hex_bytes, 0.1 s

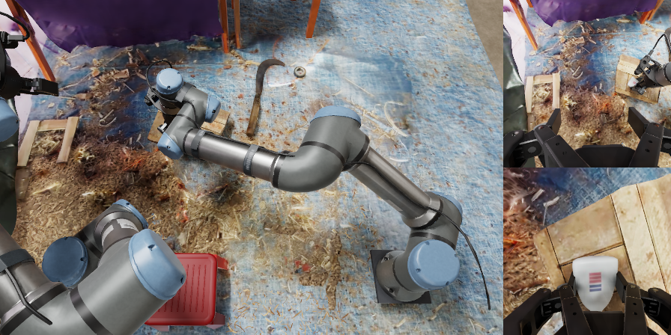R -259 1049 664, -14 99 10, 61 0 79, 53. L -510 666 525, 1 88 48, 100 -1 -1, 88. Camera 1143, 2 90 44, 100 -2 0

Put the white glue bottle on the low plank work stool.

7FE80080D800800800C6F800800800800800800000
